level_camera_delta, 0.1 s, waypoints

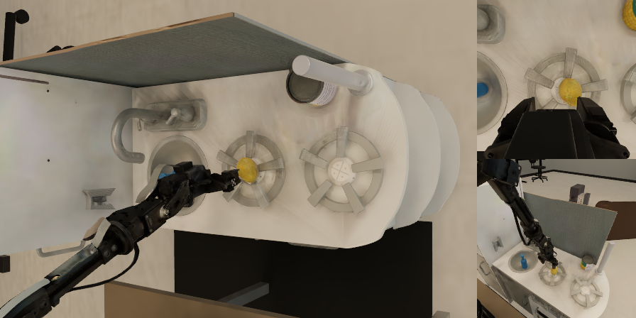R -482 666 -41, 2 97 26, 100 -3 4, 55. Camera 748, -56 83 -1, 83 56 0

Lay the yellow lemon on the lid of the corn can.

R520504502492506500501
